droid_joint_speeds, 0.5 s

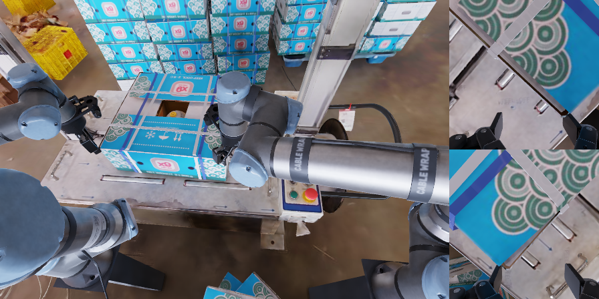R joints -20 -106 -96 -67 87 27, 333 29 159, 5 0 -100, 68 -73 4, 81. L joints -58 -69 -132 -66 88 79, 351 531 155, 5 -1 -100, -73 -68 -3, 78. Camera -78 1 789, 57 8 -82, 9 -100 -3

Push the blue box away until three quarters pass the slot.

[-0.01, 0.00, 0.01, -0.01, 0.00, -0.01, 0.08, -0.01, -0.02, 0.02, 0.00, 0.00, -0.01, 0.11]
